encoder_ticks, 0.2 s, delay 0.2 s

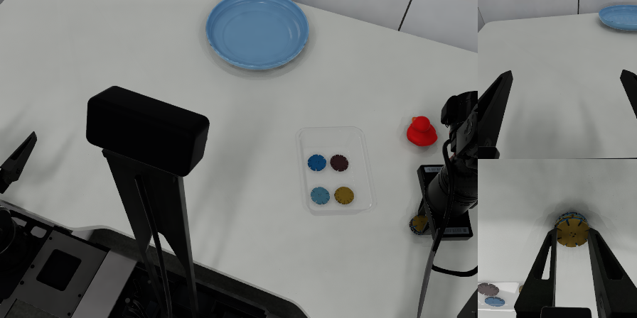R joints 8 104 -64 48 0 75, 257 -292 24, 0 0 -100, -92 -40 0, 28. L joints 0 1 -1 0 -2 3, 123 325 116, 100 -3 -3, -3 -100 -6, 97. Camera -92 -132 690, 45 18 -87, 37 -93 0
2141,3236,1323,2595,2054,2900,28,2046,2059,2033,2054,2025,2082,97

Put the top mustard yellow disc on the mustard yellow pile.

2153,3219,1206,2732,2053,2914,27,2046,2059,2033,2054,2025,2082,97
